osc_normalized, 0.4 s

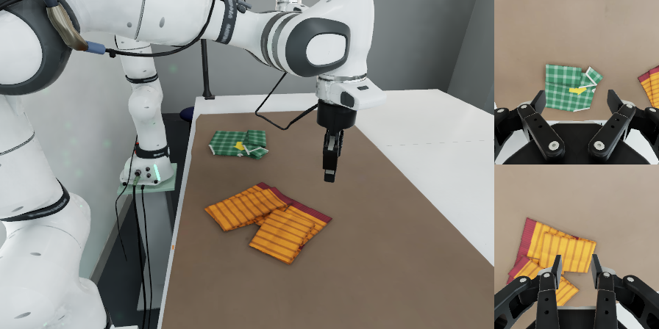R 522 -228 244, 4 0 -100, -41 -91 -2, 39. L 526 411 342, -4 -1 -100, 1 -100 1, 88. Camera 297 -800 595, 7 87 -49, 100 -8 0

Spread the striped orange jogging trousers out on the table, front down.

[-0.068, 0.248, -0.141, 0.007, 0.018, -0.091, 0.09, 0.000, 0.000, 0.000, 0.000, 0.000, 0.000, -1.00]
